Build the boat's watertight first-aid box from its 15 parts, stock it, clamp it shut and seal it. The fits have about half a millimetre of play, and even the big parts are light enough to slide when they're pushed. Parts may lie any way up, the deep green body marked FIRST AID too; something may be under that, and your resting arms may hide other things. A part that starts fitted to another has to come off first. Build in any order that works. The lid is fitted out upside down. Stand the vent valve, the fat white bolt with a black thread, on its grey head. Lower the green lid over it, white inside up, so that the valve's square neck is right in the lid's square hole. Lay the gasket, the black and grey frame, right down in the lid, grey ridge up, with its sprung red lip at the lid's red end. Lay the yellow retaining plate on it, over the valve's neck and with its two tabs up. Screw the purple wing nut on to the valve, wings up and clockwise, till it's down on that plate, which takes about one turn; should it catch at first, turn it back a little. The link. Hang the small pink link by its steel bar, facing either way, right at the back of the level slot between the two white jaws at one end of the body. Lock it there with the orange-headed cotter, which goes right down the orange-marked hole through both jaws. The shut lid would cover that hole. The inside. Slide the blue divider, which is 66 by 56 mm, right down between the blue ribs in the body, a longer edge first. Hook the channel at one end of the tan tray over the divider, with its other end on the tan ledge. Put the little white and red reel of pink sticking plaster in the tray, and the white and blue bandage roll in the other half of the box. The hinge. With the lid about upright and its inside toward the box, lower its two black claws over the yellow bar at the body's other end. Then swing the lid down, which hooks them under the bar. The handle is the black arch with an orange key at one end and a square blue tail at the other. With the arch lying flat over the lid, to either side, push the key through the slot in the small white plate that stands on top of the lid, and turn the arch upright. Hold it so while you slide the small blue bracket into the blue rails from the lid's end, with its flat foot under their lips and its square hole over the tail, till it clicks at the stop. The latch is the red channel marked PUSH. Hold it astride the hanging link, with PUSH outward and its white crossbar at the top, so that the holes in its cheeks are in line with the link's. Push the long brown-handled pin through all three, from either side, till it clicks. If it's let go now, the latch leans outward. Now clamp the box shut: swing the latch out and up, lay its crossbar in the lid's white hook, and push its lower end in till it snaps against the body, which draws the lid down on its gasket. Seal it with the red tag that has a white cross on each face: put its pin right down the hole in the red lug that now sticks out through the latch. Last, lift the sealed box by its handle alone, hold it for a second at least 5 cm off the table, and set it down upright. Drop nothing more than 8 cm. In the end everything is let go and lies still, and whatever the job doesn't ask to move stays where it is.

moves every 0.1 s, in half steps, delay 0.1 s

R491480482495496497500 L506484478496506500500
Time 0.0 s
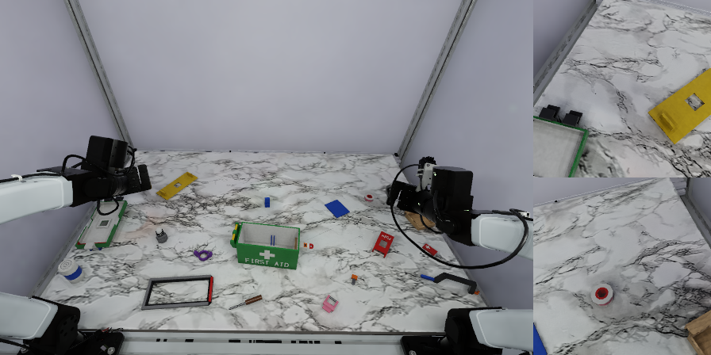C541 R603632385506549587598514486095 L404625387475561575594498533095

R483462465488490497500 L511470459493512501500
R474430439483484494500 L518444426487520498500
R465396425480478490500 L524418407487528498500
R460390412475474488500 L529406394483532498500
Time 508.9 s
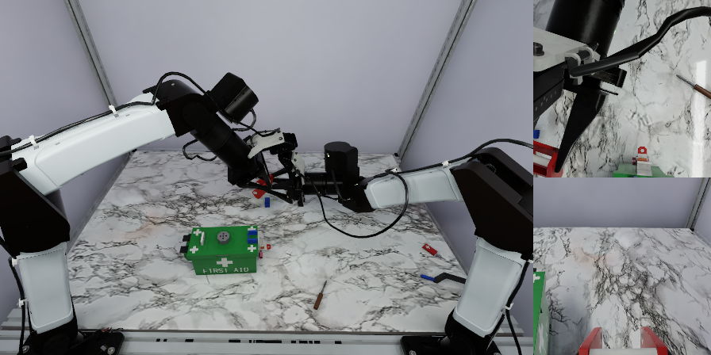C541 R503618377404520521519487597037 L506600358558581510514503401032

L528516456496448503500
L528516465497450501500
L534518461497450501500
L537520460497448501500
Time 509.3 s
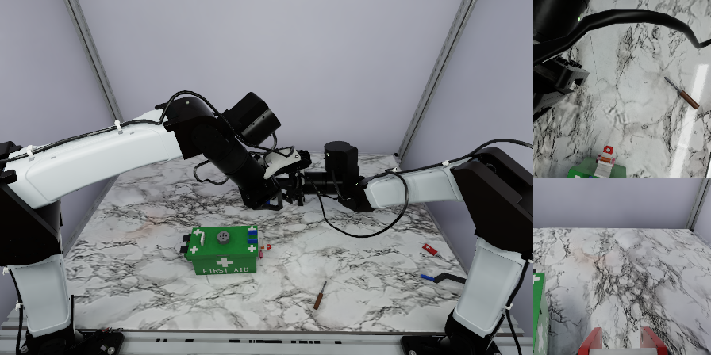C541 R503618378404520521519487597037 L510604347552584517531500405032

L535528464497450501500
L540544464496450503500
L541558464497450505500
L542564467497450507500
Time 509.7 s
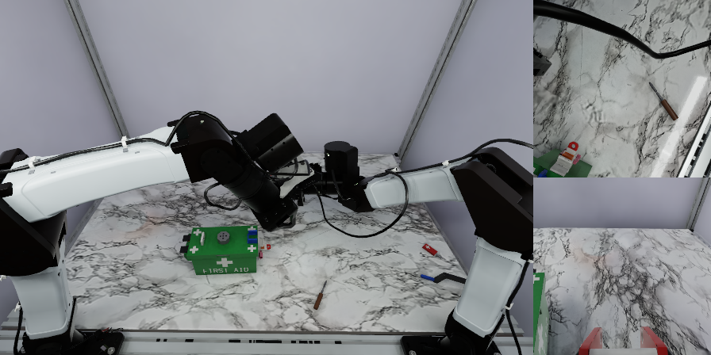C541 R503618378404520521519487597037 L515607338547585523548498412032

L542566467497452505500
L537564469498454504500
L532566471498454504500
L524550483501462503500
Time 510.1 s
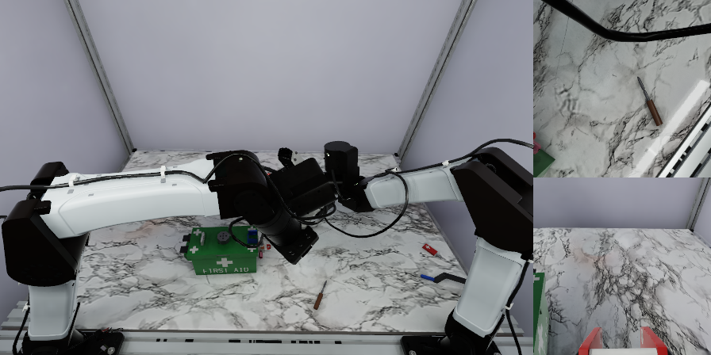C541 R503618378404520521519487597037 L521618329538588527562497422032

L524554483504466502500
L521562484503466504500
L525572476503466504500
L521564484503472504500
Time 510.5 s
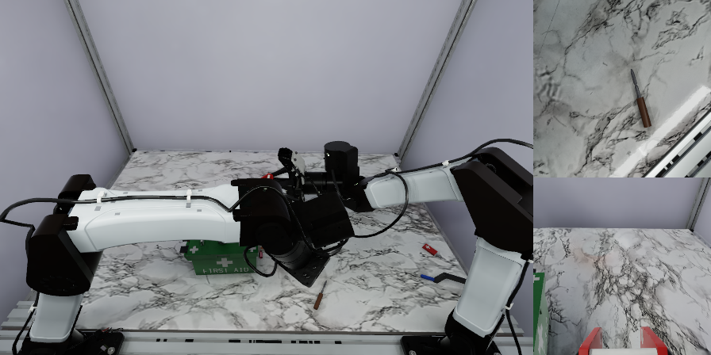C541 R503618378404520521519487597037 L524626324533590530572497431032

L521568484504474502500
L521562488504474500500
L525564490505476498500
L522568491506478501500
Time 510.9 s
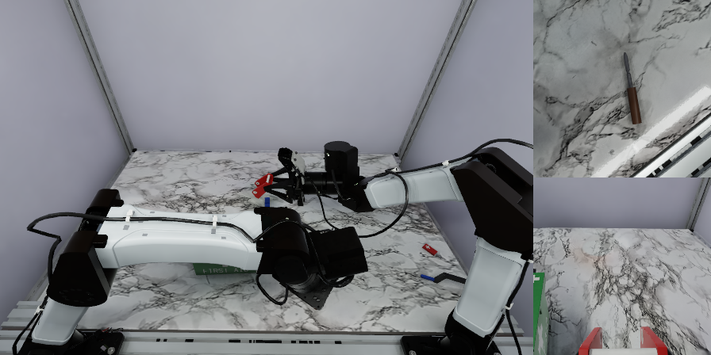C541 R503618378404520521519487597037 L526636319527591531579498438032

L520550496507482499500
L517538497508484497500
L517528502508486497500
L516528503508488497500
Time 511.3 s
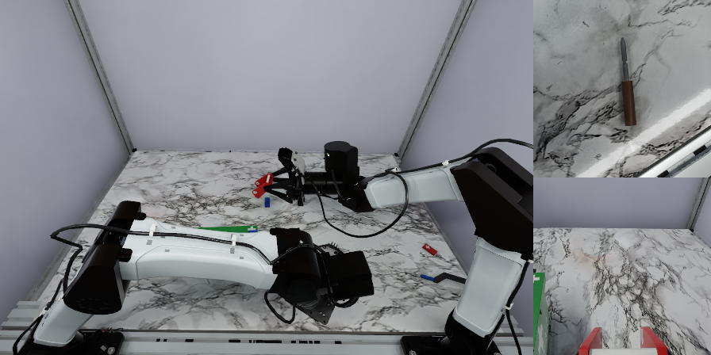C541 R503618378404520521519487597037 L528644316524592532583498444032

L513532504509490500500
L512528503509490500500
L512524503509492500500
L512524503507492499500
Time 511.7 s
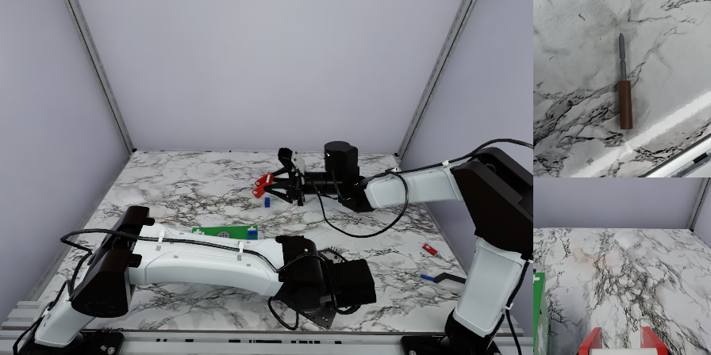C541 R503618378404520521519487597037 L529648315522592532584498447032

L512524503507492499500
L512520503508492497500
L511514505510494498500
L509510504510496498500
